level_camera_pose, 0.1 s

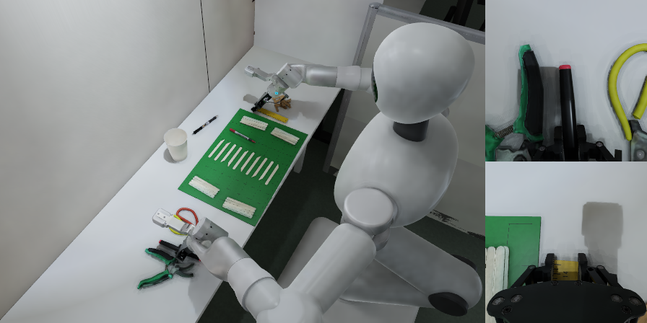R 57 1116 1145, -47 85 24, 46 1 89, 27. L -202 1114 485, -46 86 21, 41 0 91, 15. Camera 1131, 0 80 60, 100 0 0
R514779536453585524546501589027 L450779371454586521541500591015

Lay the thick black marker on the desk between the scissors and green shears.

R515779537453585525548500588015 L450779371454586521541500591000
